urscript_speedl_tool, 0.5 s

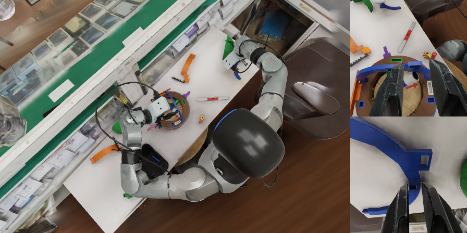R 303 906 502, 22 96 16, -60 1 80, 12. L -7 741 211, 78 50 37, 42 1 -91, 25. Camera 919, 0 97 24, 100 0 0

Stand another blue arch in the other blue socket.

speedl(in_tool([-0.018, -0.001, -0.060, 0.00, 0.00, 0.00]), a=5) # right
rq_move(255) # right
speedl(in_tool([0.000, 0.000, 0.000, 0.00, 0.00, 0.00]), a=5) # left
rq_move(181) # left
